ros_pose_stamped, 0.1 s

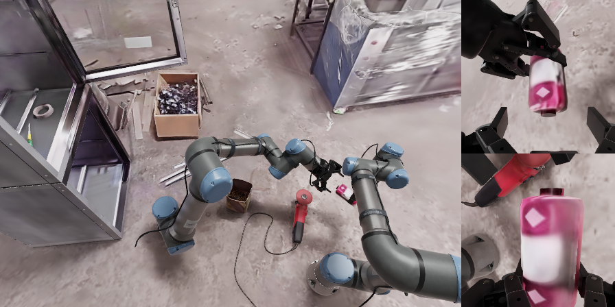R 331 -417 212, -32 15 -93, 85 -39 -36, 54. L 359 -328 253, 0 -78 -63, -80 37 -47, 88. Camera -365 -62 1357, 54 19 -82, 33 -94 0
right_pose: {position: {x: 0.3307, y: -0.4175, z: 0.2119}, orientation: {x: -0.829, y: -0.530, z: 0.097, w: 0.153}}
right_gripper: {position: 0.0538}
left_pose: {position: {x: 0.3593, y: -0.3280, z: 0.2530}, orientation: {x: 0.404, y: -0.806, z: 0.386, w: 0.193}}
left_gripper: {position: 0.0876}

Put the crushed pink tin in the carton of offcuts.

right_pose: {position: {x: 0.3307, y: -0.4176, z: 0.2119}, orientation: {x: -0.828, y: -0.530, z: 0.098, w: 0.153}}
right_gripper: {position: 0.0133}
left_pose: {position: {x: 0.3587, y: -0.3320, z: 0.2506}, orientation: {x: 0.396, y: -0.809, z: 0.389, w: 0.192}}
